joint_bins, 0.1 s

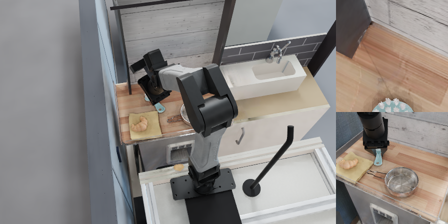R joints 14 95 51 -17 -6 -11, 327 94 17, 43 22 -87, 45 -89 0, 21. Camera -252 167 903, 51 -11 -85, -19 -98 1

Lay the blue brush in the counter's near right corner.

128 127 129 126 128 128 0
